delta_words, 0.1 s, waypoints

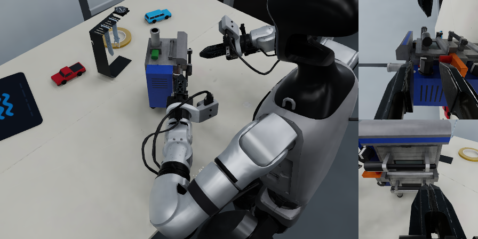R 68 560 669, -94 34 5, 5 0 100, 0. L 4 552 546, 5 0 100, 2 100 0, 31. Camera 711, 0 79 61, 100 0 0

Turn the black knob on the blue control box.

R down 1 tipleft 1 L right 1 down 2 away 14 ccw 1 tipleft 1 close 1
